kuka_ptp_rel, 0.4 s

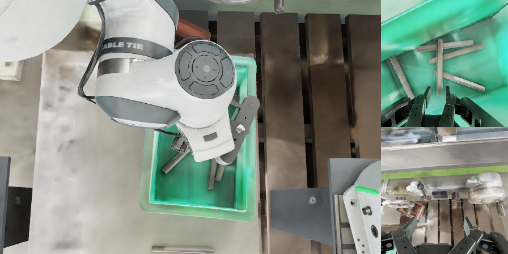R joints -2 -65 -10 -162 -5 126 -5, 346 -493 467, 49 2 -87, -4 -100 -4, 89. L joints -50 29 -20 -135 29 160 21, 143 -47 54, 0 -1 -100, -90 44 -1, 33. Camera 1 -7 809, 18 -5 -98, 0 -100 5

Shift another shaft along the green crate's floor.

L: PTP_REL {A1 -0.54, A2 0.04, A3 0.58, A4 -0.20, A5 -0.36, A6 0.72, A7 0.42}
